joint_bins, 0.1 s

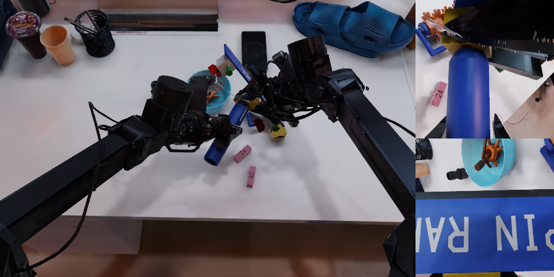R joints 19 112 101 -41 -31 56, 446 -41 180, 30 66 -69, -32 -62 -72, 34. L joints -33 101 78 -19 23 -29, 382 -13 176, 36 -71 -61, -36 -71 61, 31. Camera 17 -3 843, 46 5 -89, 5 -100 -3

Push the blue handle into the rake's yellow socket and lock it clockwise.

128 128 128 128 128 128 67 128 128 128 128 128 128 60
